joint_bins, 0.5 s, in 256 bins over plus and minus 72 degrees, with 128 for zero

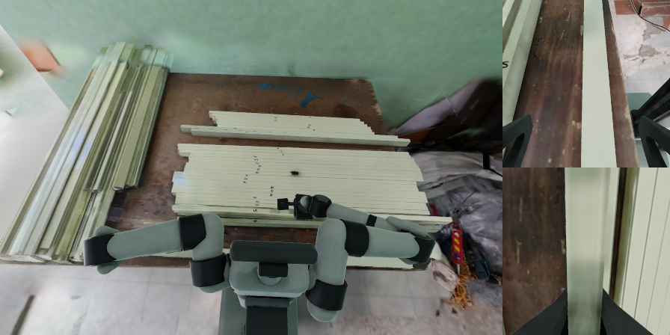R joints -33 73 -62 -147 -10 57 -51, 298 -137 115, 5 17 -99, 100 0 5, 18. L joints -24 100 -78 -126 7 -31 -26, 159 150 104, 0 -82 -57, -100 2 -2, 90. Camera -149 43 1185, 53 2 -85, 4 -100 0

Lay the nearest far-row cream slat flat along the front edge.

126 130 109 130 131 126 148 0 128 128 128 128 128 128 128 254
